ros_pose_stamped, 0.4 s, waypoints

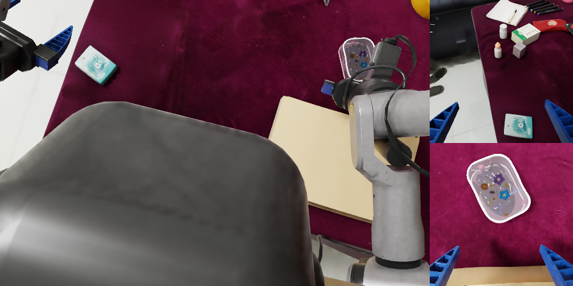R 405 -274 64, 42 -3 -91, -7 -100 0, 96. L 342 317 238, 80 -21 -57, -26 -97 -1, 102. Camera 90 -53 949, 16 4 -99, 25 -97 0
right_pose: {position: {x: 0.4052, y: -0.2740, z: 0.0641}, orientation: {x: 0.976, y: -0.033, z: 0.217, w: 0.007}}
right_gripper: {position: 0.0957}
left_pose: {position: {x: 0.3418, y: 0.3168, z: 0.2384}, orientation: {x: 0.877, y: -0.119, z: 0.461, w: 0.056}}
left_gripper: {position: 0.1022}

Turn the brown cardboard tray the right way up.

right_pose: {position: {x: 0.4003, y: -0.2765, z: 0.0383}, orientation: {x: 0.976, y: -0.029, z: 0.216, w: 0.009}}
right_gripper: {position: 0.0959}
